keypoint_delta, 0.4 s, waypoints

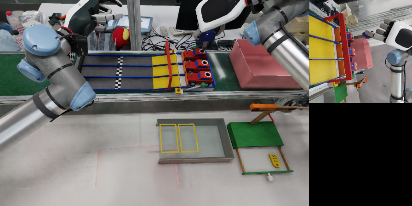R 253 447 631, 26 94 23, -96 25 9, 65, tips -19 101 199, -15 179 200, -17 126 121, -38 126 106, -58 118 91. L -112 357 622, 98 -15 12, -12 0 99, 52, tips 6 102 197, 3 168 198, 8 123 121, 30 123 107, 51 116 93. Camera 823, 4 85 52, 100 -5 0

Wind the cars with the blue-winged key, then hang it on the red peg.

R501505501454513504543489496t500499500m500500500r500500500 L500500500499500506501500494t500501500i500500500r500500500
